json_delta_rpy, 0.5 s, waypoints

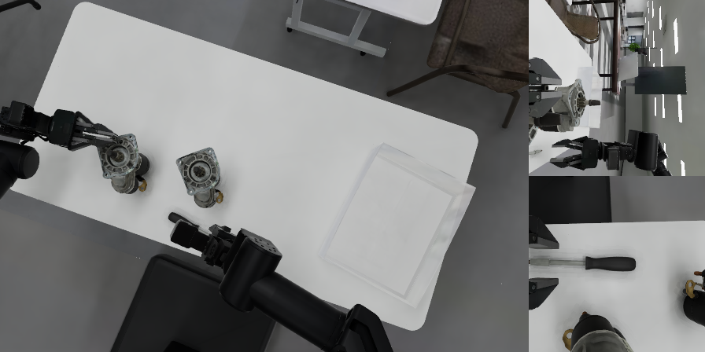R 336 13 80, 4 37 -93, 100 -8 1, 32. L 473 299 211, 19 -98 0, -98 -19 -1, 8. Camera 430 -98 1156, 9 4 -99, 36 -93 0

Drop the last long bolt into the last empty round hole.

{"right": {"position": {"x": -0.1, "y": 0.1, "z": 0.1}, "rotation": {"roll": 0.0, "pitch": 0.1, "yaw": 0.0}}, "left": {"position": {"x": 0.3, "y": -1.4, "z": -14.2}, "rotation": {"roll": 0.0, "pitch": 0.2, "yaw": 0.2}, "grip": 0.00}}
